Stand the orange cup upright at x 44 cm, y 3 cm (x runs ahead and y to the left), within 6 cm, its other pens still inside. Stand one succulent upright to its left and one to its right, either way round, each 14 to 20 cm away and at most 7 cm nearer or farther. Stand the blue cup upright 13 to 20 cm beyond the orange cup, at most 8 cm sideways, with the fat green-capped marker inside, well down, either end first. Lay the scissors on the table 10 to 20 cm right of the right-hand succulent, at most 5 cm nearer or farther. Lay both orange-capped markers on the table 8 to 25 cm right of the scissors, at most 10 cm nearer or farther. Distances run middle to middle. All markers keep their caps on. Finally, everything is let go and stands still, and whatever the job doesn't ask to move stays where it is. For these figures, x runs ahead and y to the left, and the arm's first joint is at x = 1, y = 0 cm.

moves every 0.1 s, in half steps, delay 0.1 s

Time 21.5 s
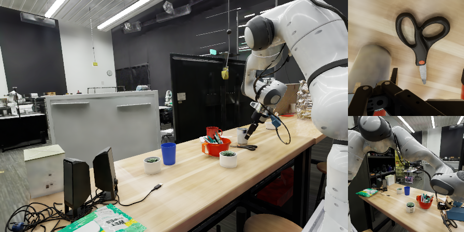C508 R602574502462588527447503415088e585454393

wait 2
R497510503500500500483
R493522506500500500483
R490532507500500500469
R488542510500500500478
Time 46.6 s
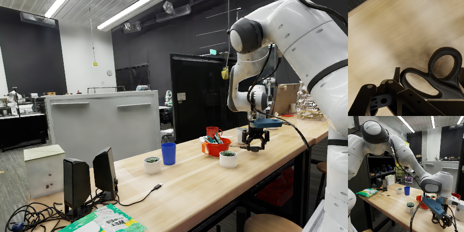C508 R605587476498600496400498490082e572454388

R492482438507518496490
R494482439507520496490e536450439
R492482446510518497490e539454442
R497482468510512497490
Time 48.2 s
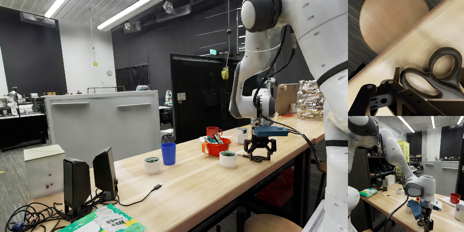C508 R600592455498600496400498506081e576446377

R516498533509502495490
R516498533509502495490
R515498529507500496490
R511500522
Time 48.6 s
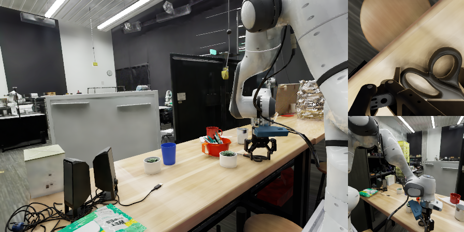C508 R601592457499600499400499507081e575446377

R507500517
R503500511
R502500508
hold
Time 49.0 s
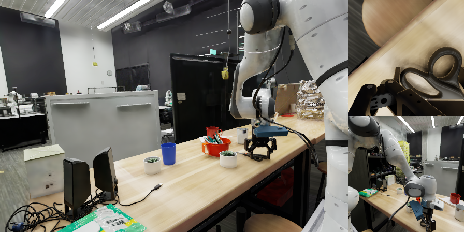C508 R602592459500600500400500507081e575447378

hold
hold
hold
hold
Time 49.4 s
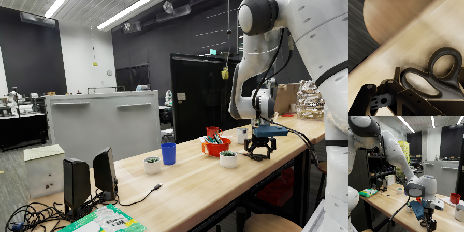C508 R602592459501600500400501506081e574447379

hold
R497498497
R497498497
R497498497
R497498497
R497498497
R497498497
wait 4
R500498500501500502514
R500498500501500502506
R500498500501500502506
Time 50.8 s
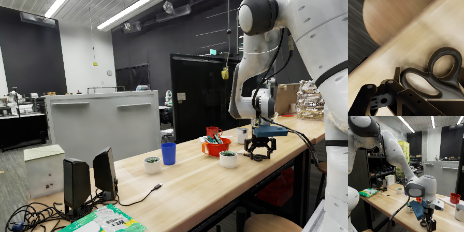C508 R602592459501600500400501506084e574447379

hold
hold
hold
hold
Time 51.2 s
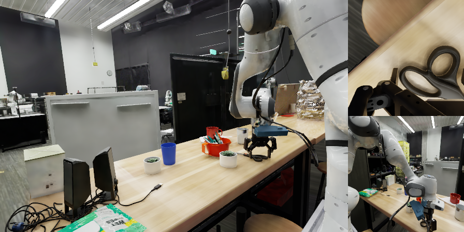C508 R602591460500600500400500506088e575447378

hold
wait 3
R492466500501498498500
R484430503501494498500
R455408509505480496500
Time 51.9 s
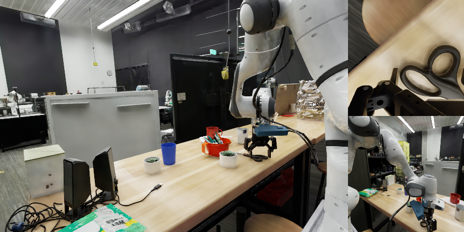C508 R603590460501600500400500505088e576446377

R424400512508468498500
R393408511510460497500
R376418512510456497500
R376436510510456499485
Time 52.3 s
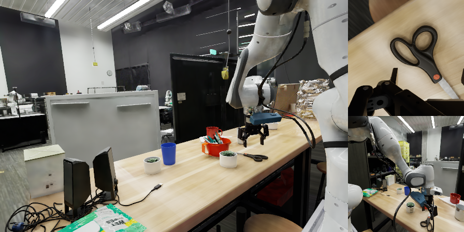C508 R594575464506600505401506487088e585440368

R384448512511458501485
R418462512509470502488
R425462516508470500481
R421460524509468495484
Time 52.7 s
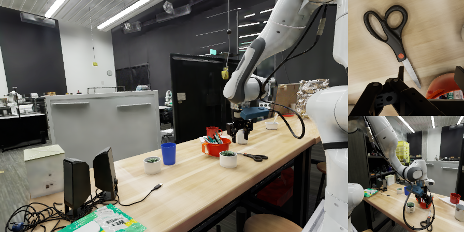C508 R579568466504599510406507466071e599437364

R424460525510468493487
R419460529512466490480
R417460531511464488484e462500499
R423462529511466488487
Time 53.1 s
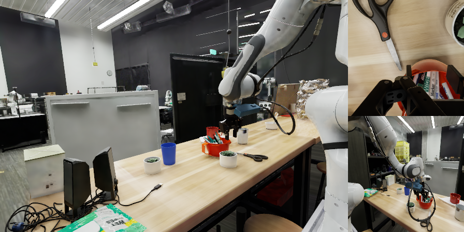C508 R566563468501599516413509451044e600437364

R428462530511466486481
R434466530511468486485
R442472530511472486485
R450476528509476487490
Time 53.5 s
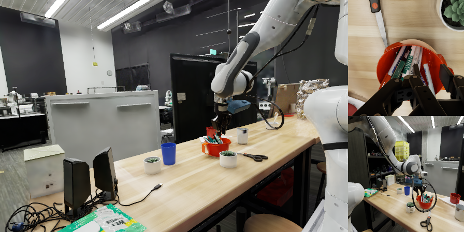C508 R556558471500598520422512439030e598437363

R459482523507484488500
R467494522507488488493
R473504521505490490493
R477510521505492490495
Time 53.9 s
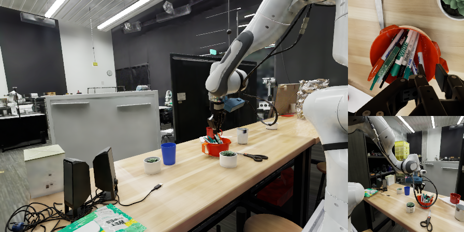C508 R551557472499598521428514432018e593438363

R478510523507492489500
R478510525509492489500
R479510527512492490500
R483512528512494490500
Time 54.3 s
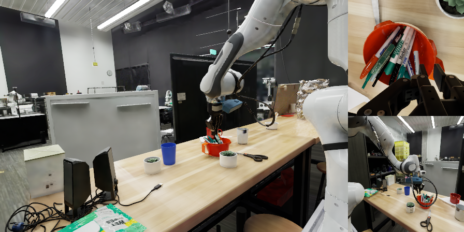C508 R548558472500598520430514430018e587438363

R490508528510496493500
R493504527508498493500
R495500525508498493500
R495496525508500493500
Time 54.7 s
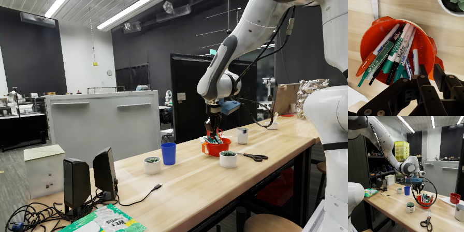C508 R547560473501598521432516429018e582439363

R494496521509500495500
R494496521509500495500
R494498516507500496500
R495500512505500496500
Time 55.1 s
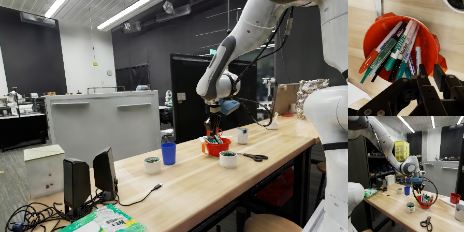C508 R547559475502597524432518429018e581439363

R498500507
hold
hold
hold
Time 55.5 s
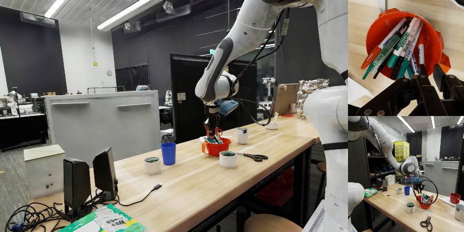C508 R547560476503597525433521429018e578440363

hold
hold
R501516502499498502500
R502534506
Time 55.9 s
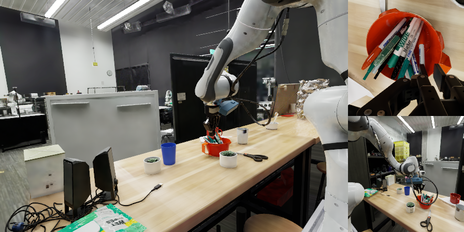C508 R546560476503597525432520429018e577440363

R505548509
R510558512501494496500
R508558514500492494500
R506554513500492494500
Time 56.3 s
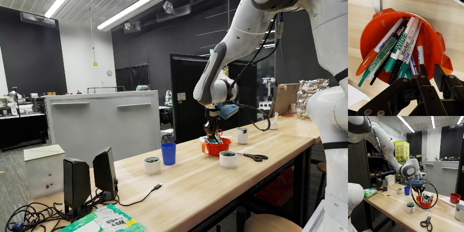C508 R547566477501597524431518429018e573442365

R504544513501494496500
R502526514501494496500
R502518512501494498500
R498516509499494498500
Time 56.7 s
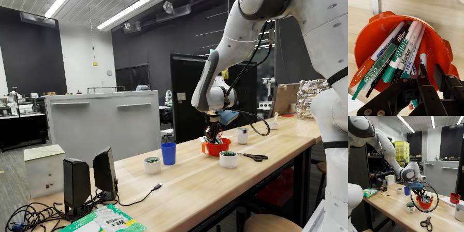C508 R547572478502597524432520429018e567445368

R498518509500494500500
R498514509502494499500
R498514509501494498500
R498516509501494498500
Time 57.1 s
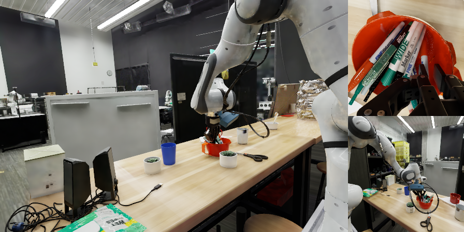C508 R548574478502597524432519429018e566446369

R496514507500494500500
R498508507500494500500
R498504507500494500500
R497500505502494499500
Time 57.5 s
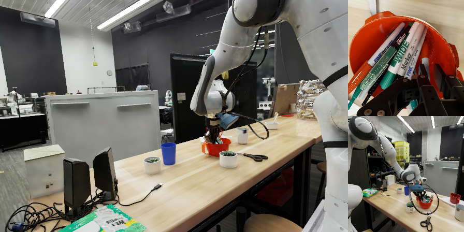C508 R548576479502597524432519429018e565447370

R497500505502494499500
R497500503502494499500
hold
hold
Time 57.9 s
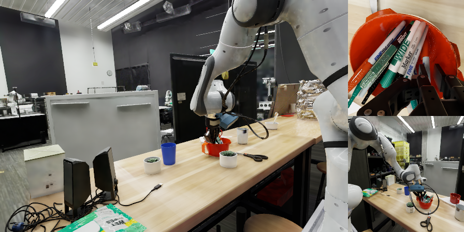C508 R547576479502597525433520428018e565447370

hold
hold
hold
hold
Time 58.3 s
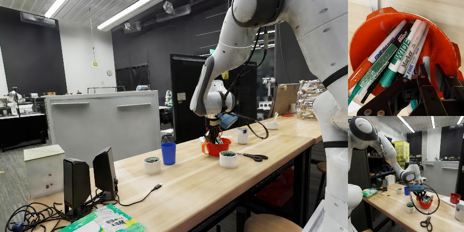C508 R547576479502597525434520428018e564447370

R499500502
R499500502500500500482
R499500502500500500482
R500500500499500498485
R500502500498500499491
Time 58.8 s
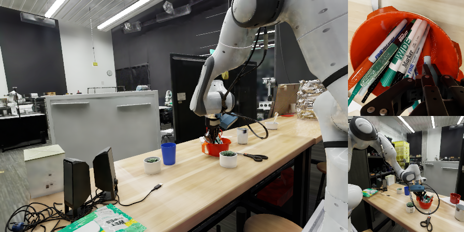C508 R547576480502597525434520428008e564447370

R499500498498500501492
R499500498498500501491
hold
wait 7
R490488503
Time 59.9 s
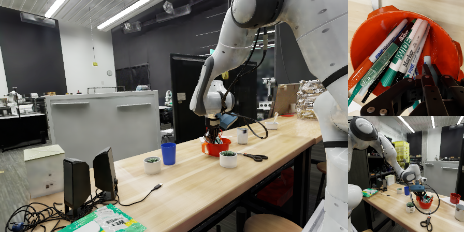C508 R547576480502597525434520428008e564448370

R481474508
R475454514
R472436517
R473408514
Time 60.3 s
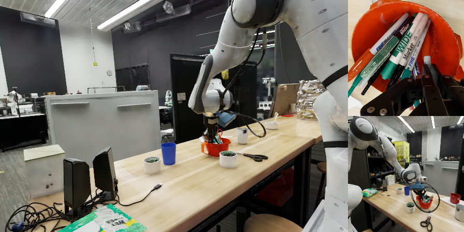C508 R545573481501597524434519427008e565447370

R476386511
R479372506
R482366503
R521410500494500495492
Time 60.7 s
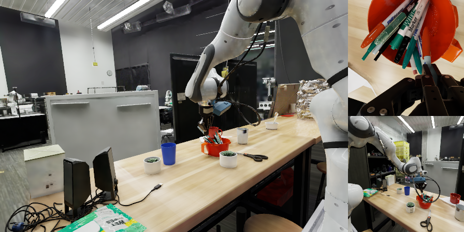C508 R540558485502597525435520426008e568445367

R558454497490498488492
R587492499487496483492
R603510502485492479491
R607516508485490477492
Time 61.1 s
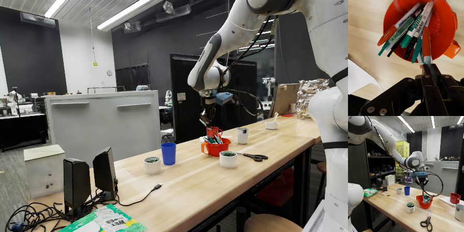C508 R547551485505598518438517424008e573443366

R610516513486488475491
R582512515491490478492
R578512516491490478492
R582514515489490476492
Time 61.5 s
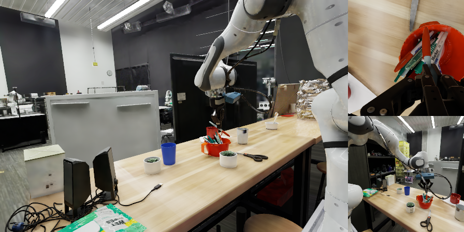C508 R560553485510599511442515420008e573443369

R593518518488488474492
R576512517491492478492
R580514518491492478492
R584512516489490476492
